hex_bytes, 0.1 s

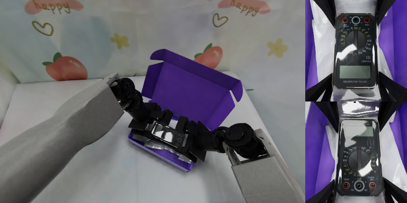R 120 510 153, -54 81 24, 40 0 91, 67. L 32 508 194, 51 83 -23, -41 0 -91, 67. Camera 540, 4 85 52, 100 -5 0

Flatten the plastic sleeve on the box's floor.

8048047F68008008001CF80D7FD7FE8058098011D7
